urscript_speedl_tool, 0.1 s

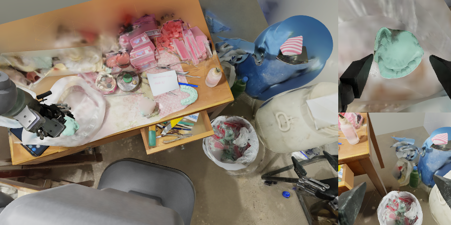R 380 603 11, -14 60 79, 99 1 17, 88. L -355 737 110, 11 99 -10, -62 -1 -78, 74. Camera 769, 0 98 21, 100 0 0

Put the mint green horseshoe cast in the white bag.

speedl(in_tool([0.000, 0.000, 0.000, 0.00, 0.00, 0.00]), a=5) # right
rq_move(0) # right
speedl(in_tool([0.069, -0.042, -0.177, 0.02, 0.01, -0.22]), a=5) # left
rq_move(44) # left
